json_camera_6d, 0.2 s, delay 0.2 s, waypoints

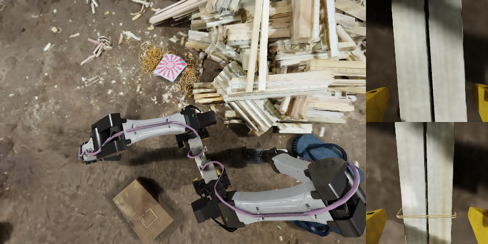R 113 245 635, -9 -8 99, 92 -38 6, 93. L 52 95 684, 16 53 83, -93 36 -5, 94. Camera 715, -1 -16 -99
{"right": {"position": [0.113, 0.245, 0.635], "rotation": [-0.370, -0.923, -0.105, 0.924, -0.377, 0.060], "gripper": 0.093}, "left": {"position": [0.052, 0.095, 0.684], "rotation": [0.324, 0.771, -0.549, -0.933, 0.357, -0.048], "gripper": 0.094}}

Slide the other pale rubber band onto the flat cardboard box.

{"right": {"position": [0.112, 0.244, 0.644], "rotation": [-0.372, -0.923, -0.102, 0.925, -0.377, 0.038], "gripper": 0.094}, "left": {"position": [0.051, 0.098, 0.692], "rotation": [0.343, 0.764, -0.547, -0.926, 0.372, -0.062], "gripper": 0.094}}
